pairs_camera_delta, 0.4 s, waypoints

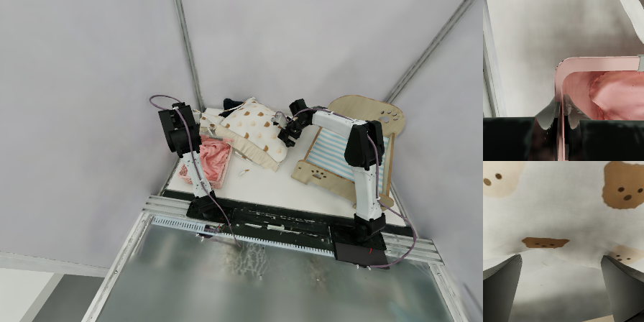R 272 -127 922, -24 22 95, 43 -85 30, 84. L -251 -112 933, 15 12 98, 98 11 -17, 3. Camera 734, 0 -62 -79

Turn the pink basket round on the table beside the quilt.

R: position x=-62 y=+2 z=+18 rotation rx=-1.0 ry=-14.6 rz=-1.0 | L: position x=-43 y=+34 z=-23 rotation rx=+0.3 ry=-14.6 rz=-16.9 grip=-3
